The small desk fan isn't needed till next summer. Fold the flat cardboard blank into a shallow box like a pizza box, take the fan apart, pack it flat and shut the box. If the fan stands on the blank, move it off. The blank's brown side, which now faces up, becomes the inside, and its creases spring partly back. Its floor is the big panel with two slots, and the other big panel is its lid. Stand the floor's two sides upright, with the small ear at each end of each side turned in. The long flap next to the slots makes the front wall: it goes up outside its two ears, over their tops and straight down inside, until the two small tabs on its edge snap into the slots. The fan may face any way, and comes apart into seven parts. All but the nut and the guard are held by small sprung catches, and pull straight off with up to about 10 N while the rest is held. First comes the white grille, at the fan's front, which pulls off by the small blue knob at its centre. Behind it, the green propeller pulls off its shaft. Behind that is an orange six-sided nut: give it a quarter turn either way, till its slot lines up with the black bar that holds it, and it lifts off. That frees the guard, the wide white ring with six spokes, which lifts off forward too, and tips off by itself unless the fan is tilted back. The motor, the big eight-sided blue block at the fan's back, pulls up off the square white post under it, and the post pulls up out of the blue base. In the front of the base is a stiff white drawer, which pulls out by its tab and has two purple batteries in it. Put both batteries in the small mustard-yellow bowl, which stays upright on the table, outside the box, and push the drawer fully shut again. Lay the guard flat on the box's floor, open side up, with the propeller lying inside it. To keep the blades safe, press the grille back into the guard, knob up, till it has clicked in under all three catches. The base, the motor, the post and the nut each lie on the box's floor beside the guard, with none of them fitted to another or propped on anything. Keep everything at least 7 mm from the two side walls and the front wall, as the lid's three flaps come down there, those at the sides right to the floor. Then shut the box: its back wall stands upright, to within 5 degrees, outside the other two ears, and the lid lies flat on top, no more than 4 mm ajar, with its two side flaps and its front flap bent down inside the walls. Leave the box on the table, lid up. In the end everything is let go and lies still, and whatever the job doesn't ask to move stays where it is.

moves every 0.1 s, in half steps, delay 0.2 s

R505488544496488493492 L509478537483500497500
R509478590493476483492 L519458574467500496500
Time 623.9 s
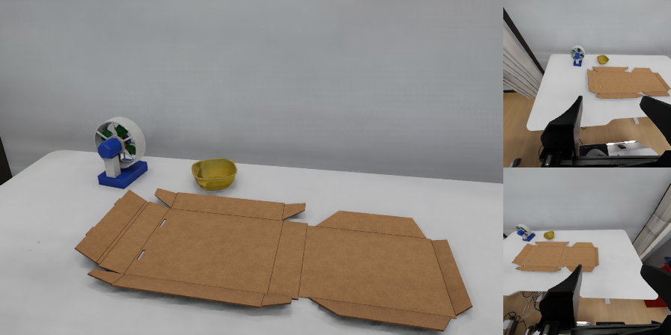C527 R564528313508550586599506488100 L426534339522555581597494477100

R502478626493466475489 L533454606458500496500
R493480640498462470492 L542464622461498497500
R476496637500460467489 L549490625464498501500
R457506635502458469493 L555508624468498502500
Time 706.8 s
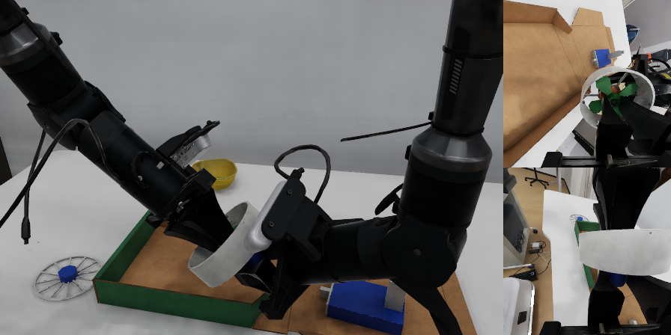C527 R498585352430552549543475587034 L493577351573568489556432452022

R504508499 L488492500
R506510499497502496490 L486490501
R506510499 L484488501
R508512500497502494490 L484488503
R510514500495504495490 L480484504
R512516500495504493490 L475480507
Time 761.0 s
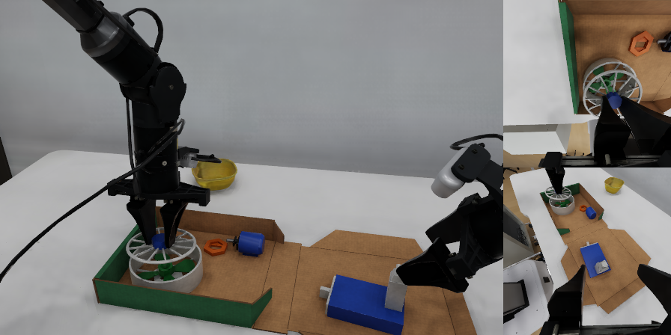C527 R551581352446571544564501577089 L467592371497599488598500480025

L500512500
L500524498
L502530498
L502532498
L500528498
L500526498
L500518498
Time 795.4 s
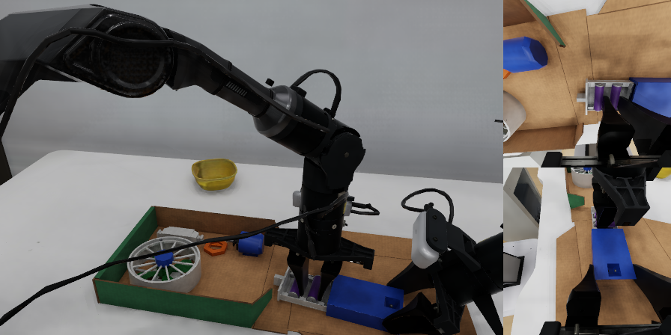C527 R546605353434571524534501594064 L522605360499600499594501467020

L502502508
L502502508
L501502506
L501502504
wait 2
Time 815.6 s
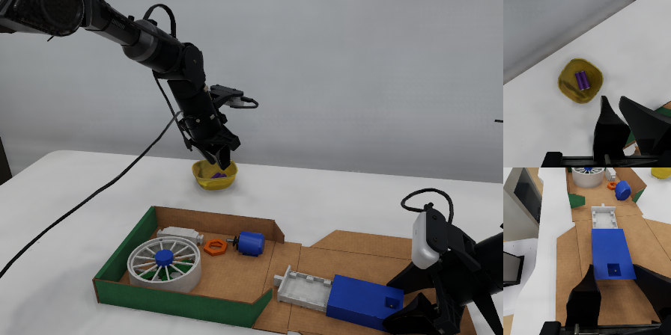C527 R546605353434571523534501594064 L486587427527592528571501430026

L548494362500578502500
L548498360500576502500
L546504361500576502500
L546516361500576502500
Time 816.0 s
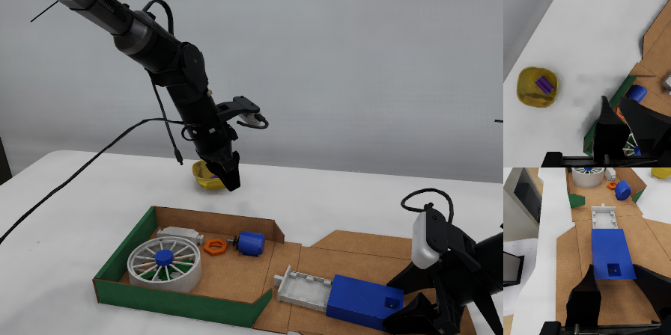C527 R546605353434571523534501594064 L493587404534593513535500406026

L544526363500574502500
L543534363500572502500
L541536364500572502500
L529522409500548500500
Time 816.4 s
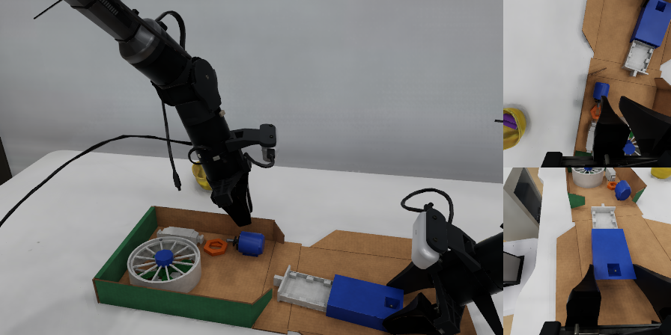C527 R546605353434571523534501594064 L499590382534594497493500400026

L517510452500526500500
L507504482498508500500
L500504492
L500504492
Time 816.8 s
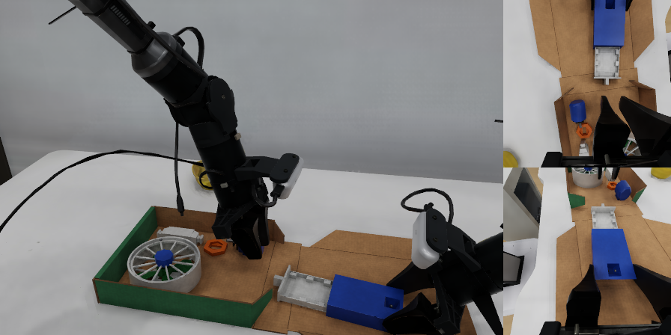C527 R546605353434571523534501594064 L504593369532594490468501405026

L500504492
L500504492
L501502494
L501502496
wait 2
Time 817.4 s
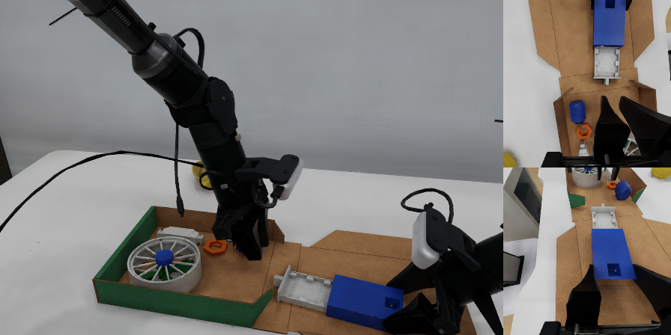C527 R546605353434571523534501594064 L504594368532594489468500405026

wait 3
L508518498
L514538497500504498500
L516544499
L516540501
L515530505
L516522507
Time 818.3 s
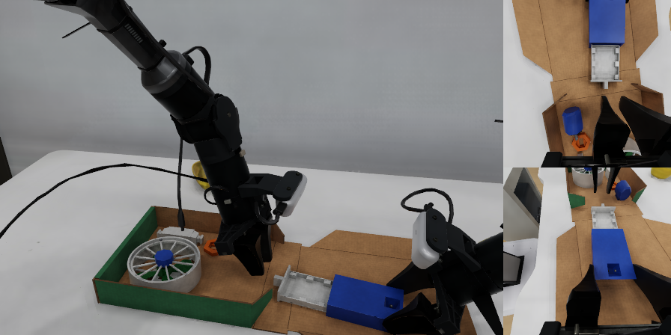C527 R546605353434571523534501594064 L505600366531594486466498406026

L511518506
L509516506
L524508499
L540502494
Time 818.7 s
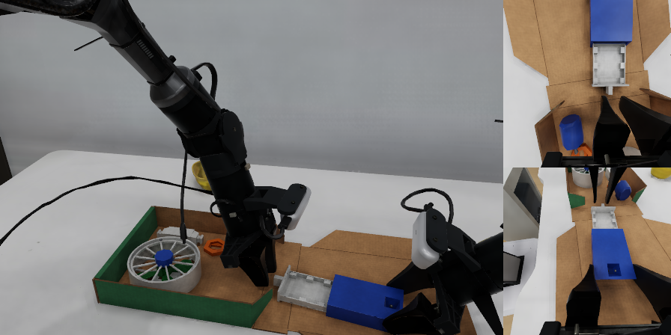C527 R546605353434571523534501594064 L506604366532594486466498406026

L551498490
L551498488
L551496488
L552494486
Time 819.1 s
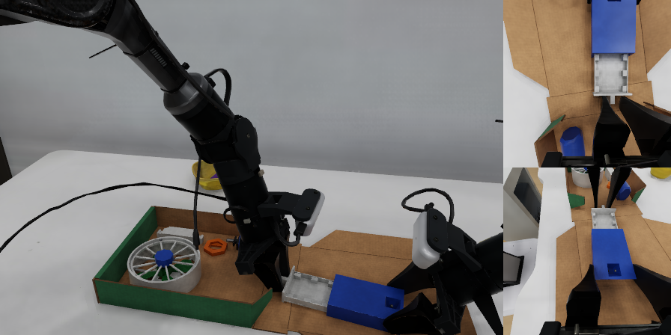C527 R546605353434571524534501594064 L512605365532594487466499406026

L554494483
L554494483
L543492490
L531492494502498498500
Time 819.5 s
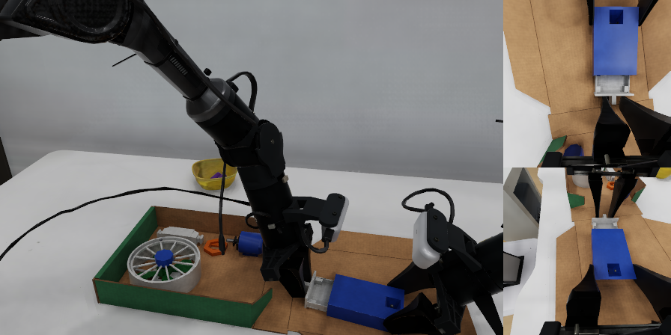C527 R547605353434571524534501594064 L520606362532594488466499406026

L524492497
L522490498503498495500
R496498499 L524488497503496495500
R494494499503500504490 L524488497501496496500
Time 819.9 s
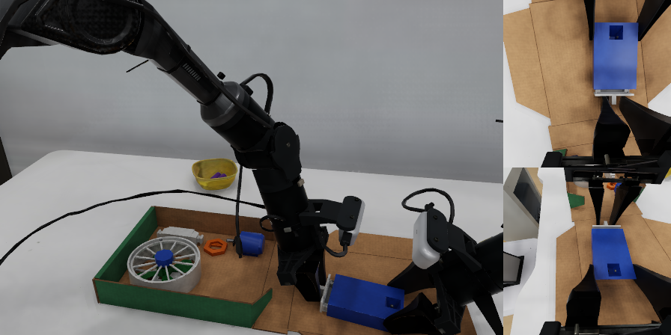C527 R547605353434571524534501594064 L524606361532594487466499406026

R496494501 L522488498
R496494503 L516490501
R494494503 L515490501
R494494503 L515490501
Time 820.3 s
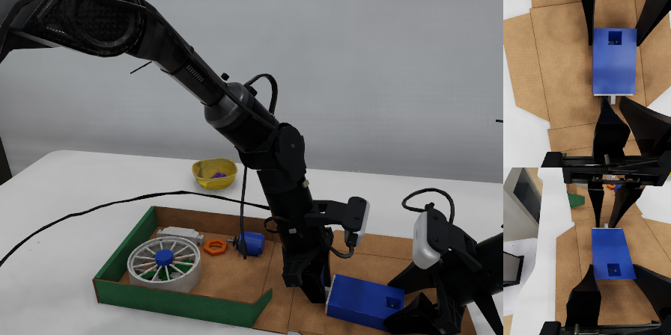C527 R547605353434571524534500594064 L526605360533594487467499406026

R494494503 L515490501
R496494503 L513490502
R494494503 L513490502
R494496501 L512490500
R494496501 L510492500
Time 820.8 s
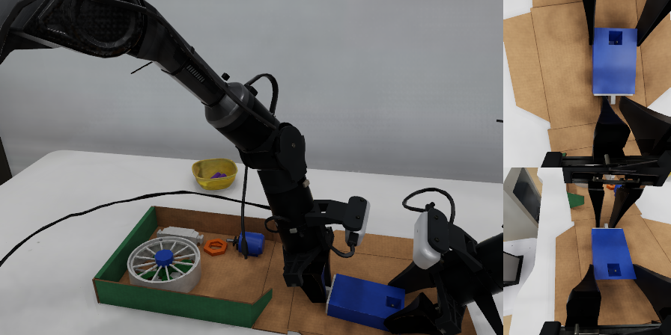C527 R547605353434571524534500594064 L526605360533594487467499406026

R494496501 L510492498
R494496501 L508492498
R494496501 L508494498
R498498498498500500490 L498496502
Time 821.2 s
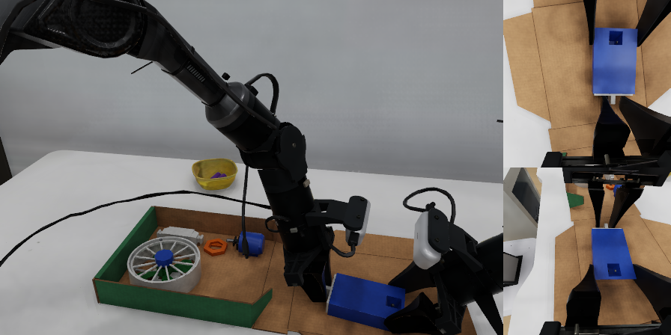C527 R547605354434571525534499594064 L526605360533594488467499405026

R500500498 L491498504502502500500
R500500500 L481500506
L473502509502504502500
L475486509
L477472507
R502502500500500498517 L477462507
R502504498500500498517 L479456506
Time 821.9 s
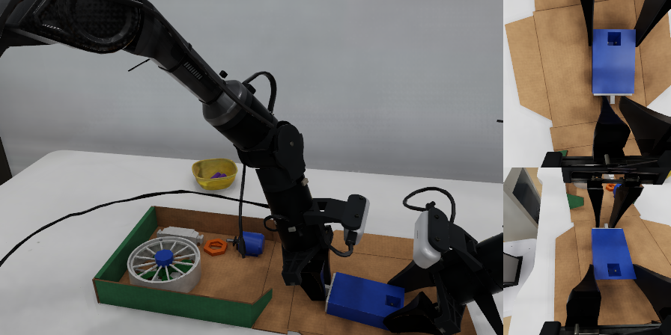C527 R547604354433570525535500594064 L526604360534594489466501406026

R504504499500498498514 L477472507
R506504499 L474492505497500507500
R533480492497506494500 L474504505498502509500
R558454483497512494500 L475506507499502506500
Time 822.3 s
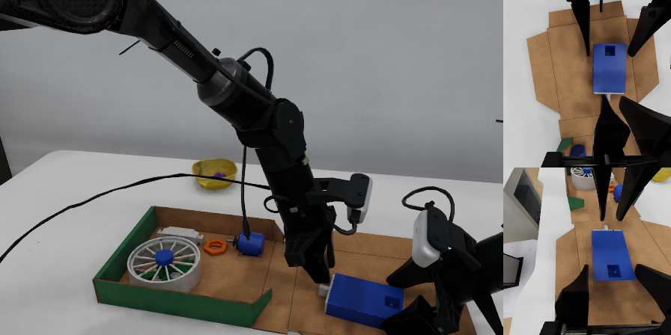C527 R546604354433570525534500594079 L527597361535593489467502406026

R571458496496538489500 L475508507499502506500
R567474507493558485500 L475508507499502506500
R563488520490572482492 L477508507499502506500
R569492531492580479492 L481506506
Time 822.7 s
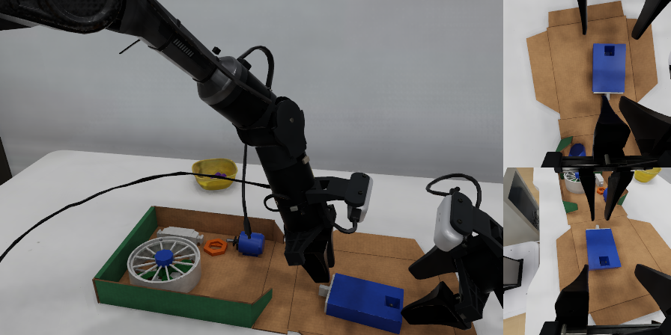C527 R553598353438572531545500589079 L526597361535593489467501406026

R574492534491582477491 L502498498502500508513
R574492532490582480495 L525492491502500510513
R575492530489582484493 L542488486504498511522
R575490530489582488495 L549492478505500513517
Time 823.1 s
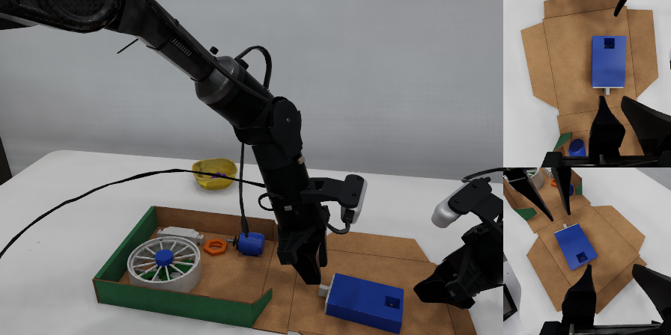C527 R563596358463579549578498562069 L524597362531594489466500406035

R575490528489582494493 L548496474503498516525
R572490527490582500495 L546498475503498518517
R569488529493580507493 L546498475503498518524
R565484532494580511495 L546498475503498516517
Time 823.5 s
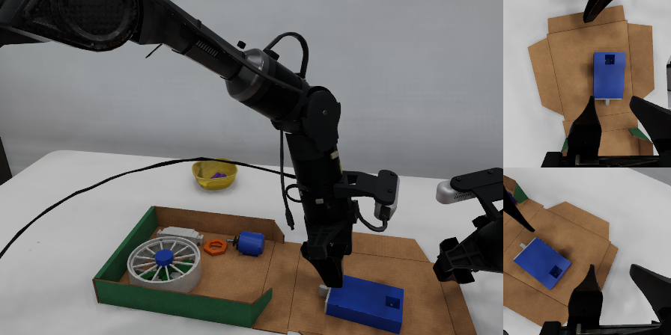C527 R574595363492583555598496522060 L532594359525596492466501406067

R545488522496554509500 L529502480502498512508
R523492512497528505500 L514508487500498508500
R507496505498508500500 L505510493
R503494504 L505510495
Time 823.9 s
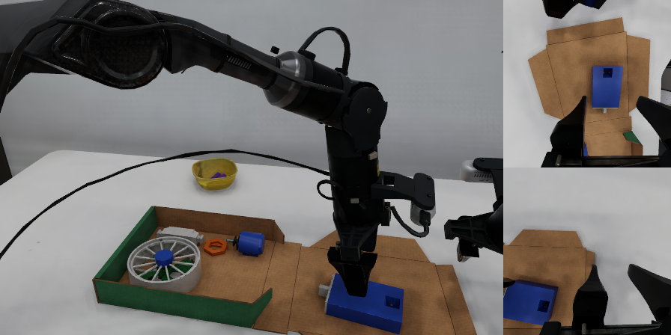C527 R583594366509585552598500482055 L538592357517598494466500406087

R503494506 L505510495
R503494506 L505510495
R503496504 L503508495
R502496502 L503504495
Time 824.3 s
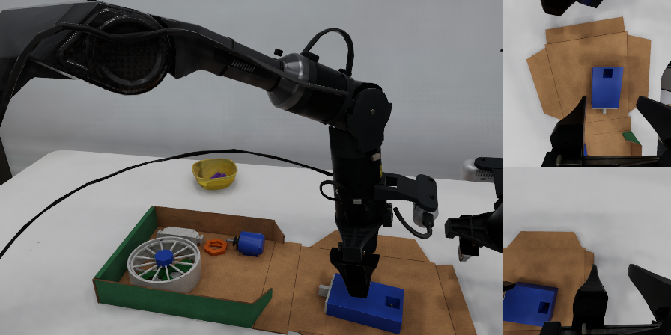C527 R583593366510585551598500481055 L538593357516598494467500406087

L504500497
hold
hold
hold
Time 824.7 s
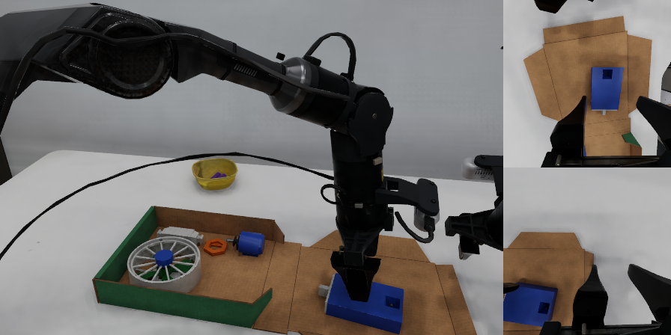C527 R583593367510585551598500481055 L539593356516598494467500406087

hold
L502518502500502498500
L507534505
L505546505
L505550505
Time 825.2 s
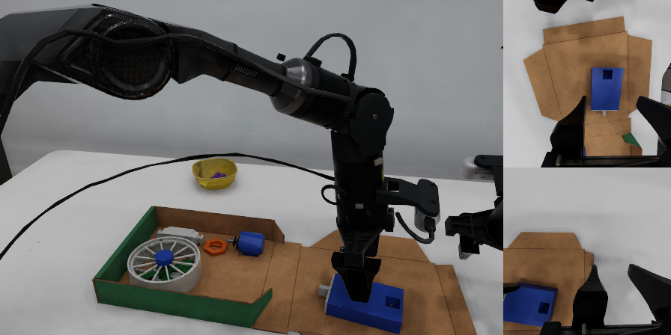C527 R583593367510585551598500481055 L539594356516599494467499406087

L505540505
L505530507
L503524506
L501520506
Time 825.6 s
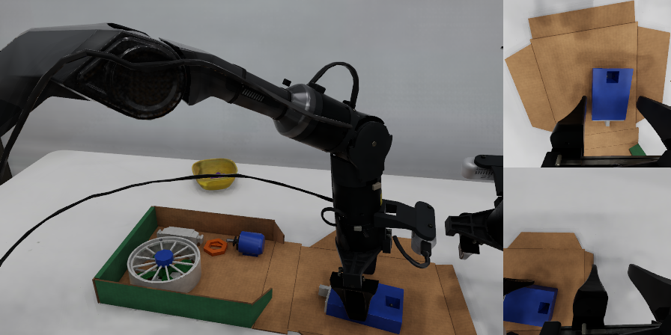C527 R583593367510585551598500481055 L539602356515599494466499406087

L501512506
L501508506
L501504506
L501502506
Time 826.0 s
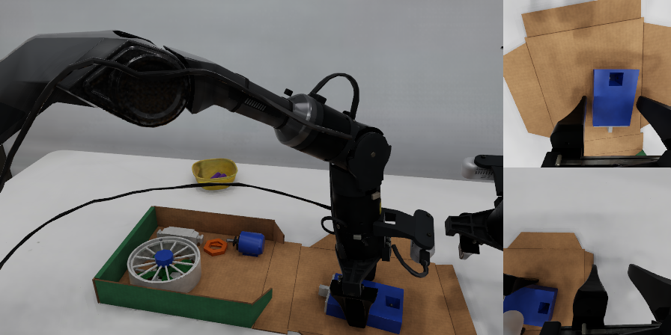C527 R583593367510585551598500481055 L539605356515599494466499406087

L501500506
L501500506
L501500504
hold
hold
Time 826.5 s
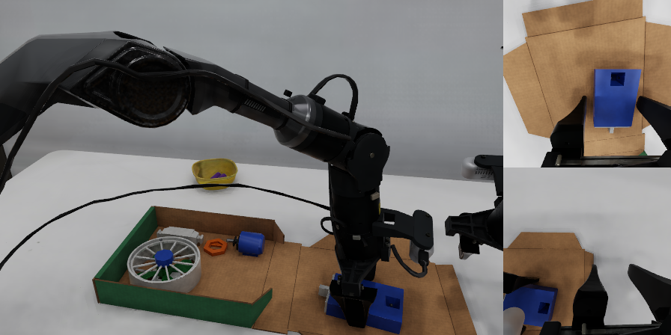C527 R583593367510585551598500481055 L539605356516598494466500406087

L498502498500500502460
L500500498500502502460
L500500500500500500460
L500500500500500500460
